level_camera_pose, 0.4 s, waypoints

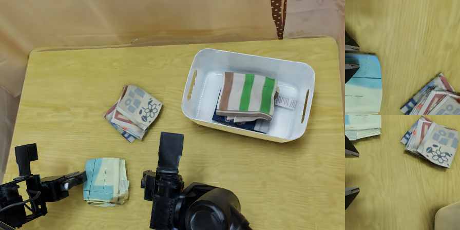R -190 765 67, -28 91 30, 94 33 -10, 45. L -442 823 76, 30 88 37, 95 -32 1, 21. Camera 860, -19 94 28, 98 20 0
R453691267472591530594533490045 L389706269530588537595468501021

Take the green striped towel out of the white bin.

R454689268472591530594533490044 L389697270530588537595467501039
